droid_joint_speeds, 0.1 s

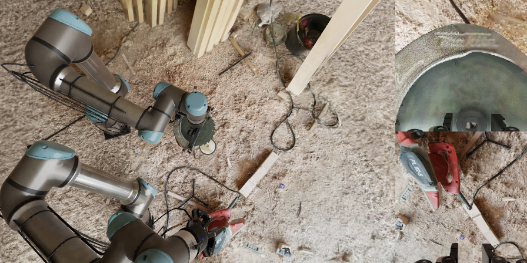R joints 44 -127 110 -96 -70 -41, 377 -344 438, 49 -2 -87, 3 100 -1, 30. L joints 47 -90 106 -106 -90 0, 440 47 226, -1 0 -100, 68 73 -1, 46. Camera 370 -195 1172, 7 22 -97, 95 -30 0

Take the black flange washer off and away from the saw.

[0.00, 0.00, 0.00, 0.00, 0.00, 0.00, 0.66, 0.01, 0.01, 0.05, -0.06, 0.00, 0.00, 0.47]
